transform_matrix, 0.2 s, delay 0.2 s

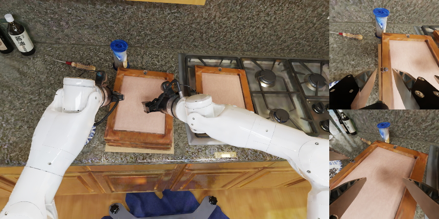R 632 115 133, 62 37 -69, 42 -90 -11, 85. L 656 283 131, 57 -18 -80, -19 -98 9, 39. Camera 151 199 878, 50 -14 -86, -10 -99 11
right matrix: 0.662 0.415 0.624 0.632 0.220 -0.903 0.368 0.115 0.717 -0.106 -0.689 0.133; gripper: 0.085
left matrix: 0.797 -0.191 0.574 0.656 -0.103 -0.978 -0.182 0.283 0.596 0.086 -0.799 0.131; gripper: 0.039

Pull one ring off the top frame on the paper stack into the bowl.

right matrix: 0.583 0.564 0.585 0.640 0.401 -0.826 0.397 0.143 0.707 0.003 -0.707 0.111
left matrix: 0.808 -0.137 0.573 0.657 -0.130 -0.990 -0.054 0.280 0.574 -0.030 -0.818 0.129; gripper: 0.038
